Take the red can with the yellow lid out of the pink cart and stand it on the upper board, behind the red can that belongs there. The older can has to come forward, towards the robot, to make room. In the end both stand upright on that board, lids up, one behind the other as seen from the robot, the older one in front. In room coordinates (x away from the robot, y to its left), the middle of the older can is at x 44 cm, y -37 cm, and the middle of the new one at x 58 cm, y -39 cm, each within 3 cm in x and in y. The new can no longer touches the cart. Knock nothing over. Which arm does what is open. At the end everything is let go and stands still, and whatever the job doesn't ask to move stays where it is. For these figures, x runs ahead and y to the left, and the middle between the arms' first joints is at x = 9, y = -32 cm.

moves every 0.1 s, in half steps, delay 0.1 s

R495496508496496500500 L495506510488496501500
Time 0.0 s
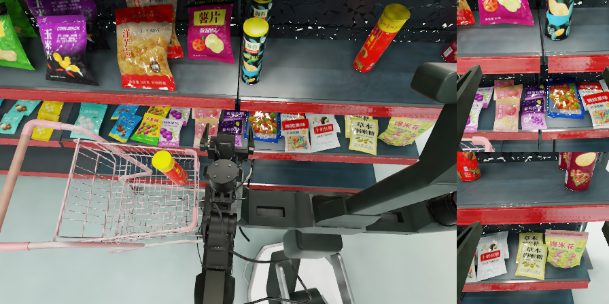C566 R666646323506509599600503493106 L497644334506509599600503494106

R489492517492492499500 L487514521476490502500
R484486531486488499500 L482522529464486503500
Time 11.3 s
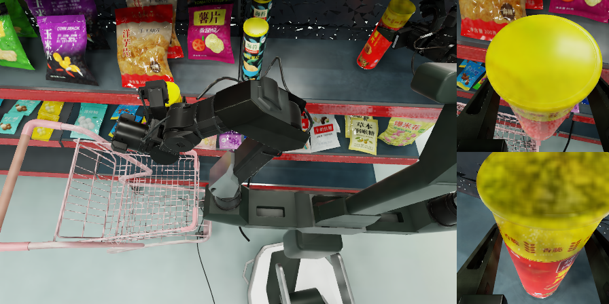C566 R617631413466530589594500535066 L460629347487537592599501513067

R504500474 L566468525498516504490
R504500472 L570470527501518508490
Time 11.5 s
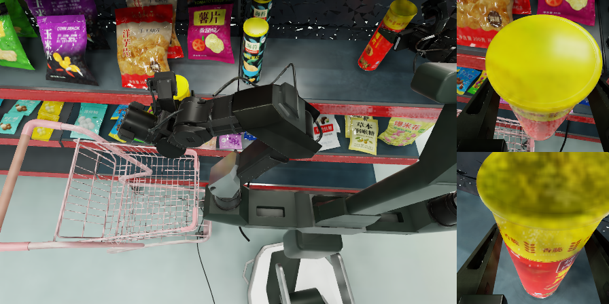C566 R617630411466529589594500535066 L466626349491537592600501509067

R504500468 L572476529500518506490
R504500468 L574482529500522506490
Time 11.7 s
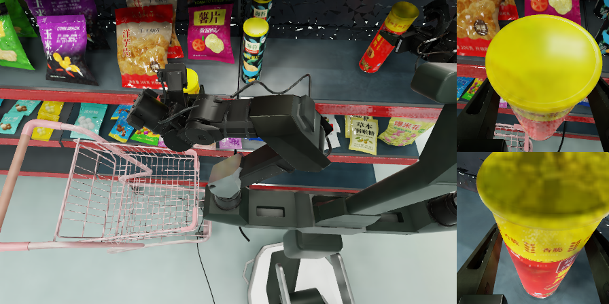C566 R618630409466529589594500535066 L472623352495537593600502504067

R504500468 L578488528500524504490
R506500468 L576492529500524504490
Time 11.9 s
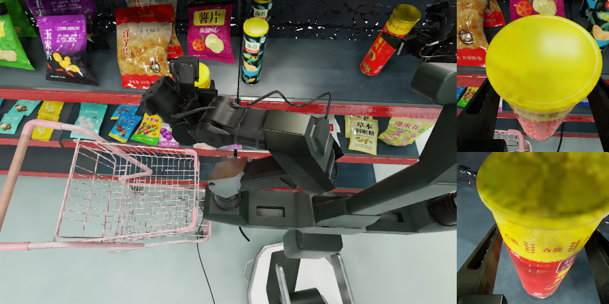C566 R618630406466529589594500535066 L479622354501537593600503498067

R506500468 L578494528502526504490
R506500468498498500490 L576496529502526502490
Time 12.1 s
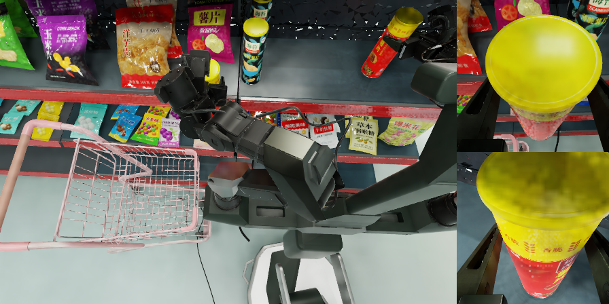C566 R618630403466529589594500535066 L485621357507538592600504492067

R504502468 L576498527502524502490
R504502468 L576498525502524502490
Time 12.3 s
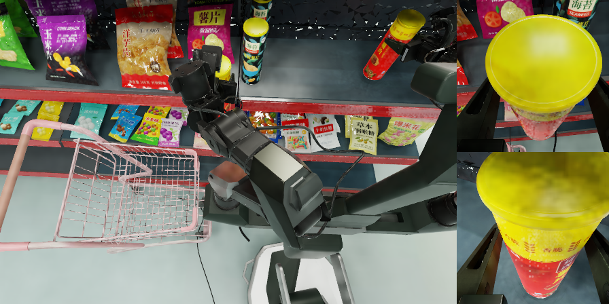C566 R619630400466530589593500536066 L492621360512537592599504485067

R502502468500498500490 L580498522502526500490
R504500468500496502490 L580500522500524500490
